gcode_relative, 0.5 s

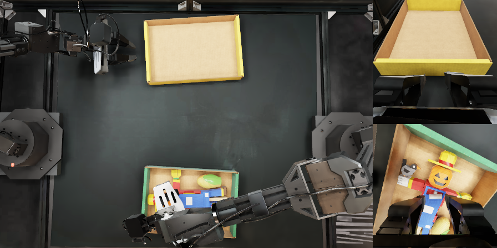R -162 31 58, 1 0 -100, 93 36 1, 34. L 273 166 46, 6 -86 -51, -100 -8 1, 24. Camera 1 3 847, 7 0 -100, 1 -100 0

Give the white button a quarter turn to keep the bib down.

T1 G91 G1 X-0.2 Y0.1 Z0.3 A0.0 B-0.2 C0.2 S14.3
T2 G91 G1 X0.0 Y0.0 Z0.0 A0.0 B0.0 C0.0 S23.5
